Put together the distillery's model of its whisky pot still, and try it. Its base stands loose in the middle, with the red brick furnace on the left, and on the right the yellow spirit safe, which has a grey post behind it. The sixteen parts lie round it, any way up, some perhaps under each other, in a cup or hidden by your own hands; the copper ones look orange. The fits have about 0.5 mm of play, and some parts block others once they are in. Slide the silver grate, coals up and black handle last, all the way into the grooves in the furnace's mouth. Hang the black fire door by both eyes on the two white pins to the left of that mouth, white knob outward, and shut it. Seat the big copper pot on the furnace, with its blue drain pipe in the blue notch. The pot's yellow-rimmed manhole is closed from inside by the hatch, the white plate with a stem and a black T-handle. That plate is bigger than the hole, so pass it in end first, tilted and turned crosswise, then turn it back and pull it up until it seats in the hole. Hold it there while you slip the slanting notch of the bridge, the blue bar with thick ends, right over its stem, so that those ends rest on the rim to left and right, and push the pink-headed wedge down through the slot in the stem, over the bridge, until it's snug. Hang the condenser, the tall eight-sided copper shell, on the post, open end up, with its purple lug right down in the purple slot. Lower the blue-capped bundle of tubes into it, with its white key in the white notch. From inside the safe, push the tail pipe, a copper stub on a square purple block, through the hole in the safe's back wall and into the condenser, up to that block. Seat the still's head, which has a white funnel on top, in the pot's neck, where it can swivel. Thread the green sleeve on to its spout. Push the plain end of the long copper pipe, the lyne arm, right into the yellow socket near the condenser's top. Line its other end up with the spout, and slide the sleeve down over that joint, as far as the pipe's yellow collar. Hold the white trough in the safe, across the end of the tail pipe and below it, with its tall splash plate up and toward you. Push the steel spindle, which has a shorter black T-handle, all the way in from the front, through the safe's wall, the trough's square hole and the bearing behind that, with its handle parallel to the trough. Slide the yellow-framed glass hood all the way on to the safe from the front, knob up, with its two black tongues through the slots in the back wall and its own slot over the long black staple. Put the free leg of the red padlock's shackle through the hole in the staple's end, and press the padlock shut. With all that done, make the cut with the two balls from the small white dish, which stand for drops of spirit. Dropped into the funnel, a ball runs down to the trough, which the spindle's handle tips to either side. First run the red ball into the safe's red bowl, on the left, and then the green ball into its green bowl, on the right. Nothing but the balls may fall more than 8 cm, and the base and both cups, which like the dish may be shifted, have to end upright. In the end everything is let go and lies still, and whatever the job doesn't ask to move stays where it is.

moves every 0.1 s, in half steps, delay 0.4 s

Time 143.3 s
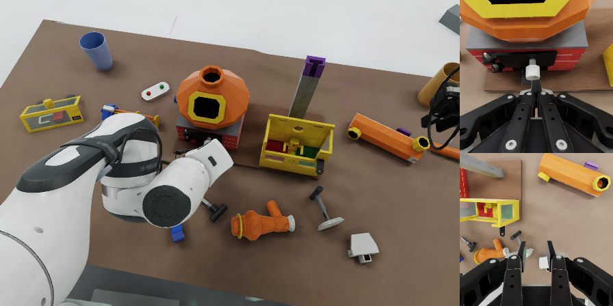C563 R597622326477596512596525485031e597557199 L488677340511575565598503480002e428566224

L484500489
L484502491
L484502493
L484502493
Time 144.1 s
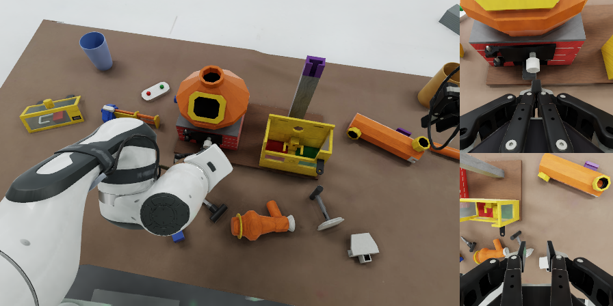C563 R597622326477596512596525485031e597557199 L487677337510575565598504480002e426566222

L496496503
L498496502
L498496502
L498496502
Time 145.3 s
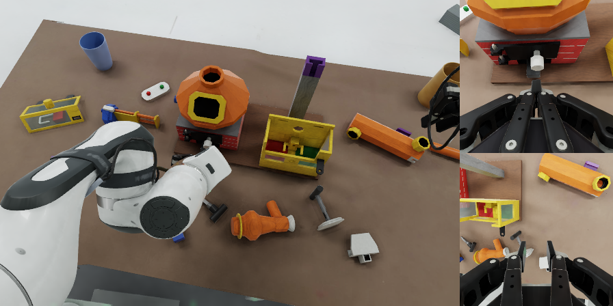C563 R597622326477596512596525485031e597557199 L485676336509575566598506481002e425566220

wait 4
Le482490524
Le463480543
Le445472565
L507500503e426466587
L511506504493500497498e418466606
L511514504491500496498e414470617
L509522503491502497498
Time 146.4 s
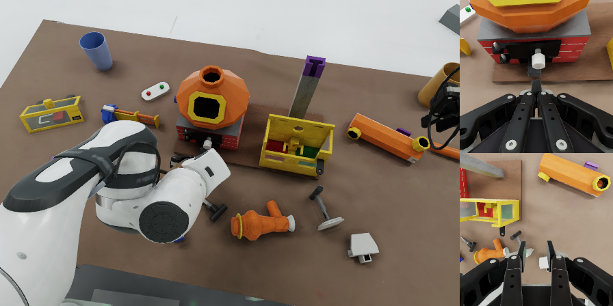C563 R597622326477596512596525485031e597557199 L484676335508574567598507481002e424565221

L506524501491502497498
L504514499
L503492504
L499478504508500501498
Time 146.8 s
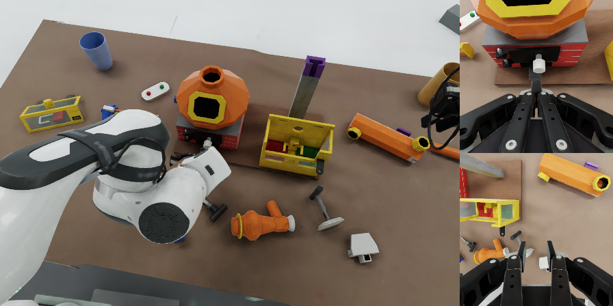C563 R597622326477596512596525485031e597557199 L485674336508574567598506482002e415561229

L496476501510498500498
L494480499508498501498
L490484500506498501498
L488486500
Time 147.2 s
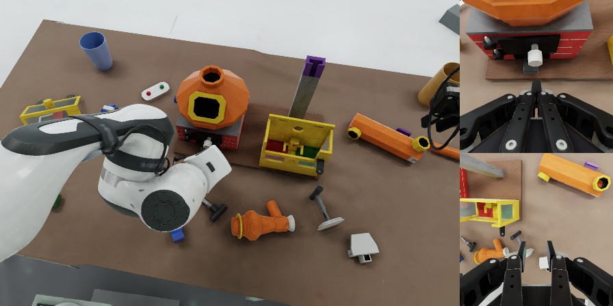C563 R597622326477596512596525485031e597557199 L486680336510578562598504480002e411560240

L487494498
L489500496
L493506493
L497506494
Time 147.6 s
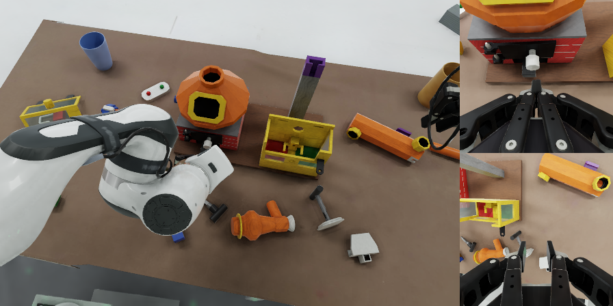C563 R597622326477596512596525485031e597557199 L487677336510576565598504481002e411560238

L501506496
L504504497
L506502499
L506502499
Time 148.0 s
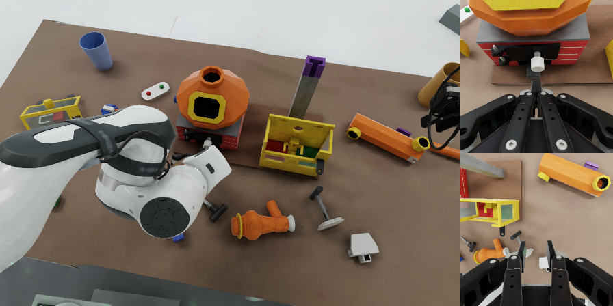C563 R597621326477596512596525485031e597557199 L485676336508575566598506481002e411560236

L506502499
L504502499
hold
hold
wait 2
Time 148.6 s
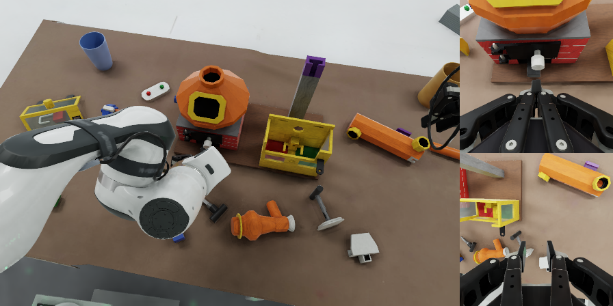C563 R597621326477596512596525485031e597557199 L485677336509575566598505481002e411560236

L515502495
L526502489498498500498
L553498476496494501535
L575496468496490501535
L567496476496494503533
L574498472494494501521
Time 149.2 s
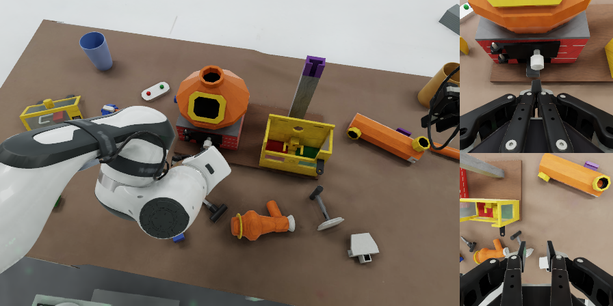C563 R597621326477596512596525485031e597557199 L485677335509575565598504482002e411560236

L576500472492490501509
L580502471490488500500
L589500465490488500500
L595498462489488498500
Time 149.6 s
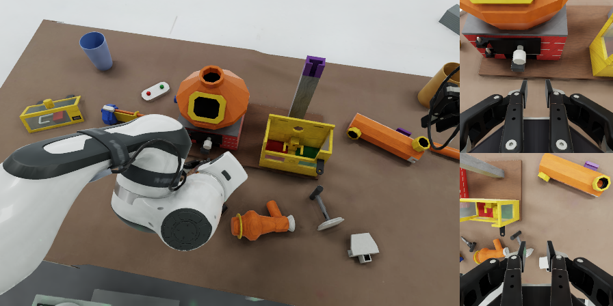C563 R597621326477596512596525485031e597557199 L494675331507575565599503486032e412560235

L597498462489486498500
L598498460487484498500
L598498460487484496500
L598498460487484496500
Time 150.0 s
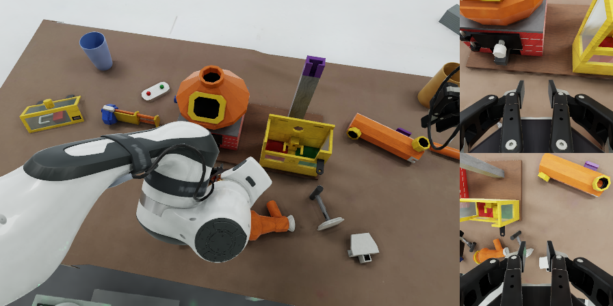C563 R597621326477596512596525485031e597557199 L504672325504576564600503491037e413561240

L599498462487484496500
L599498462487482496500
L599496464489482498500
L599496466489482498500
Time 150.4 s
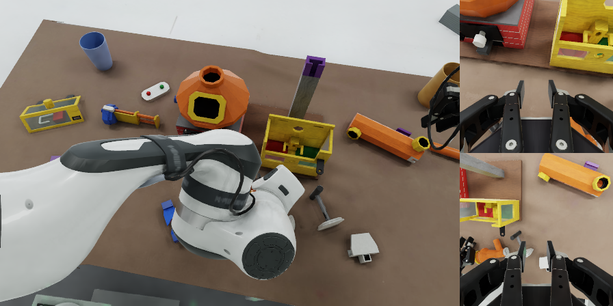C563 R597621326477596512596525485031e597557199 L516670318501578563600502497037e416563249

L600498470489482498500
L599498474491482497500
L599500476491482497500
L599502476494482499500
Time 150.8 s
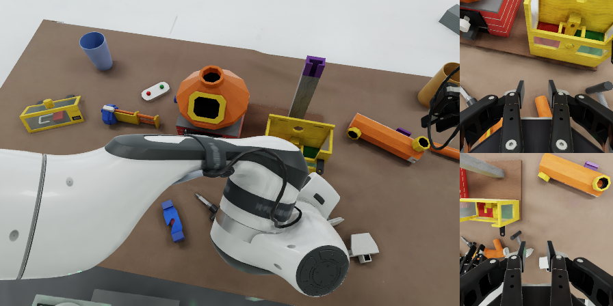C563 R597621326477596512596525485031e597557199 L529667310497580559600501504037e422567259

L598502478494482499500
L600510482496480499500
L601518486496478499500
L583524497496480501500
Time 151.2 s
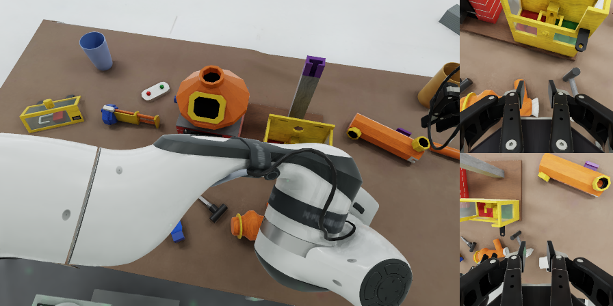C563 R597621326477596512596525485031e597557199 L542665303494583556599500510037e431574265

L567544512496480501500
L552556527496480501500
L537552534498482500500
L521550539500484502500
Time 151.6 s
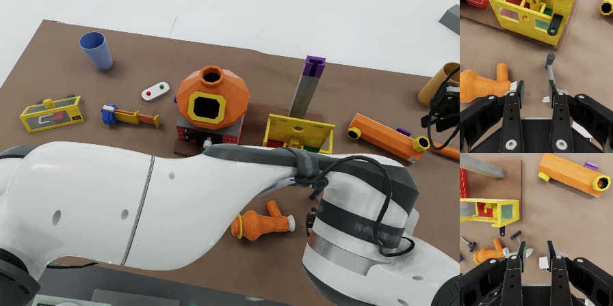C563 R597621326477596512596525485031e597557199 L553663297492584553599499516037e442581266

L509544541502488502500
L503540540502488502500
L501534538502490502500
L503530536504490501500
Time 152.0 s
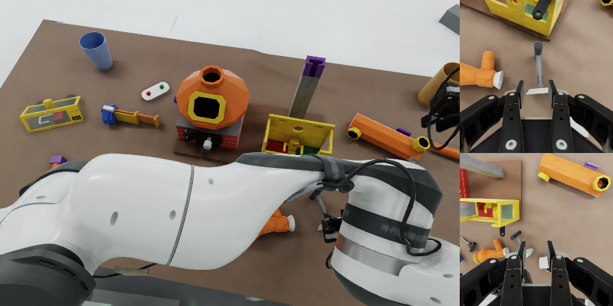C563 R597621326477596512596525485031e597557199 L562669295489586550597500523037e451591267

L502528534504492501500
L502530534504492499500
L502530532504494499500
L502530534504494499500
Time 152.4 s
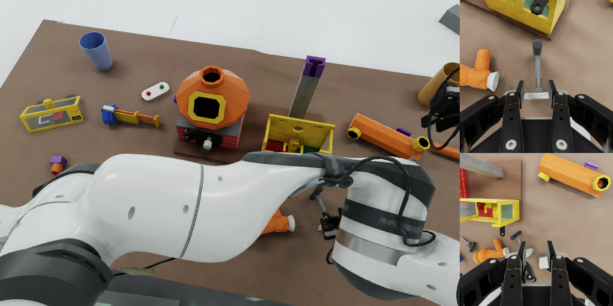C563 R597621326477596512596525485031e597557199 L562673298487587548597500526037e454594268

L504526532504494499500
L505522530504496499500
L507518527
L507516525
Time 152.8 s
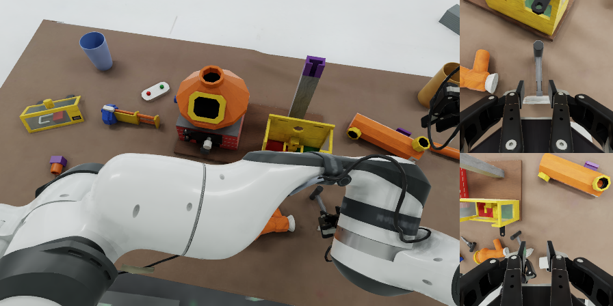C563 R597621326477596512596525485031e597557199 L562675299485586548596501527037e454595268

L507516525
L507516525
L506516521
L504514513
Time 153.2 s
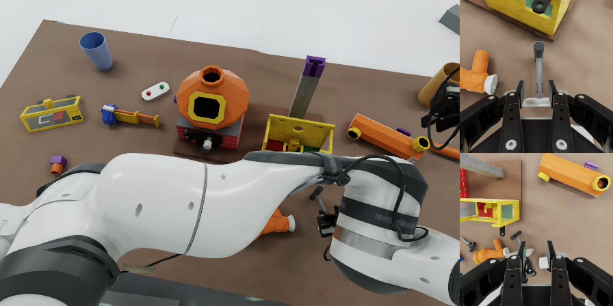C563 R597621326477596512596525485031e597557199 L562677299485586548596501528037e454596269

L501508508
hold
L498494500
L498492498
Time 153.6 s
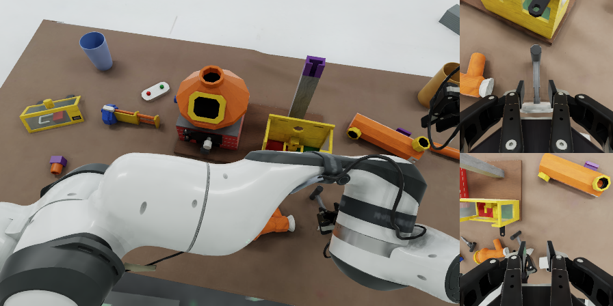C563 R597621326477596512596525485031e597557199 L562678302485585550596500528037e455597269

L497494496
L497494496
L495494497
L495496497
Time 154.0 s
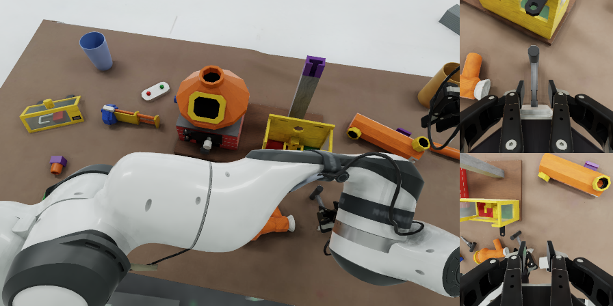C563 R597621326477596512596525485031e597557199 L563679303485586549596500529037e456598270

L494496499
L494496501
L494496501
L494496501
L494496501
